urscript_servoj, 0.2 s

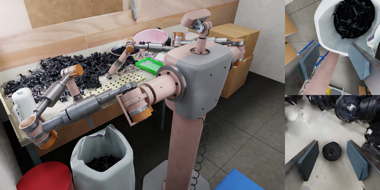R joints -13 107 21 -37 49 61 23, 670 103 23, 51 31 -80, 52 -86 0, 43. L joints -136 -27 143 -121 -94 105 -134, 288 461 19, -37 -11 -92, 91 -22 -34, 47. Camera -487 752 740, 63 -53 -56, -64 -77 0
servoj([-0.2217, 1.8694, 0.3733, -0.6540, 0.8567, 1.0662, 0.3974]) # right
rq_move(114) # right
servoj([-2.3740, -0.4697, 2.4962, -2.1193, -1.6458, 1.8243, -2.3330]) # left
rq_move(103) # left

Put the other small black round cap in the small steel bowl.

servoj([-0.2353, 1.8719, 0.3747, -0.6442, 0.8555, 1.0541, 0.3936]) # right
rq_move(111) # right
servoj([-2.3698, -0.4692, 2.4988, -2.1204, -1.6454, 1.8238, -2.3318]) # left
rq_move(105) # left
